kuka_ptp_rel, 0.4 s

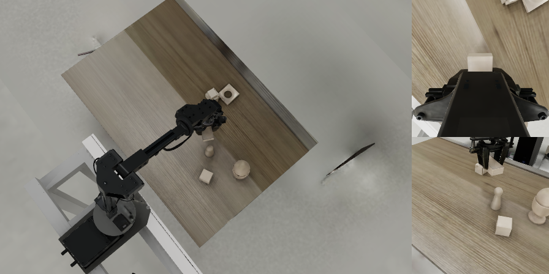R joints 1 10 9 1 72 -60, 326 10 100, -2 1 -100, 87 -49 -2, 29. Camera 95 -251 1396, 16 18 -97, 75 -66 0

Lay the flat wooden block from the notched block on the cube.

PTP_REL {A1 -13.00, A2 -9.15, A3 15.58, A4 -0.18, A5 -6.34, A6 -1.16}
GRIP(18.1)
